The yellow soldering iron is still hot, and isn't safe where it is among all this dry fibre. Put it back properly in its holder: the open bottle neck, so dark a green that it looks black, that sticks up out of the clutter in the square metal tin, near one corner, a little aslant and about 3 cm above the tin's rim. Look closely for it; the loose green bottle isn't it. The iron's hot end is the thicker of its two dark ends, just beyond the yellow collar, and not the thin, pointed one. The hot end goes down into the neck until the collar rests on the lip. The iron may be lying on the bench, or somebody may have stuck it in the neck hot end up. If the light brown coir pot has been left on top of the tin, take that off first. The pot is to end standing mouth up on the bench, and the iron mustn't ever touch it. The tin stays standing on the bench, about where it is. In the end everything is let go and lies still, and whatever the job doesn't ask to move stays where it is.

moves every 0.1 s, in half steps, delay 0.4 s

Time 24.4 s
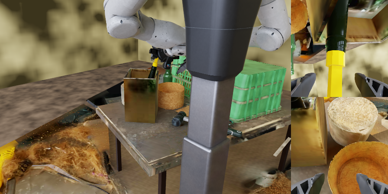C521 R545579552433573515521499598041e622519474 L515557537464546581407475473050e482503435

L507498479
L501498490e498512484
L499502496e498512487
hold
hold
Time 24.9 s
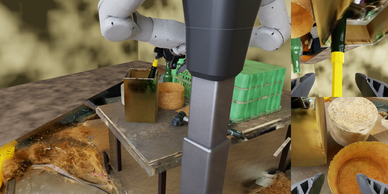C521 R545579552433573515521499598041e622519474 L520554527465546581407475474050e478505432

hold
hold
hold
hold
hold
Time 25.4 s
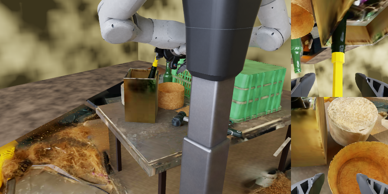C521 R545579552433573515521499598041e622519474 L520555526465546581407475474050e479506431

hold
hold
hold
hold
hold
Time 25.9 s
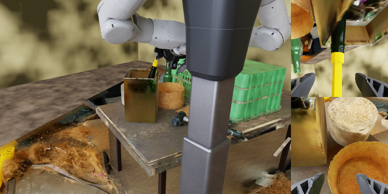C521 R545579552433573515521499598042e622519474 L520555526465546581407475474050e479506430

hold
hold
hold
hold
hold
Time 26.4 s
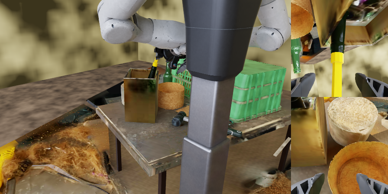C521 R545579552433573515521499598042e622519474 L520555526465547581407475474050e479506430

done
